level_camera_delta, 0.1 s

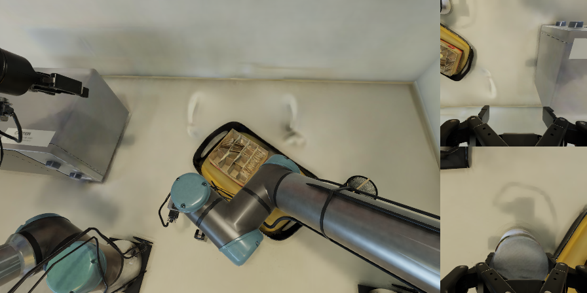R -100 708 113, 0 100 0, 23 0 97, 81. L -396 364 355, 9 89 45, -98 1 17, 87. Camera 781, -9 88 46, 100 10 0

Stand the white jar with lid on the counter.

R500504499500500499507 L500500500500500500501
